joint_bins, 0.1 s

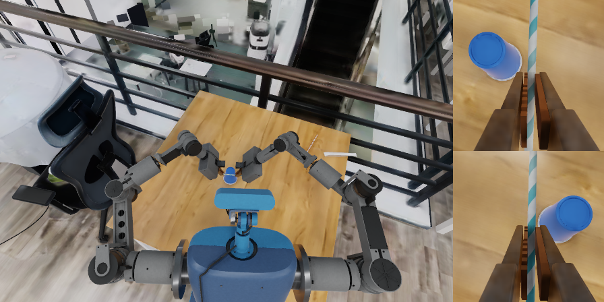R joints 34 90 -45 117 71 -47, 432 6 145, 1 53 -85, 100 -2 0, 5. L joints -44 78 -65 -118 78 37, 436 85 149, -1 -45 -89, -100 1 0, 4. Camera -121 35 1138, 57 2 -82, 4 -100 0

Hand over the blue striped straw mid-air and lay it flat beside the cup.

128 128 128 128 128 128 11 128 128 128 128 128 128 66
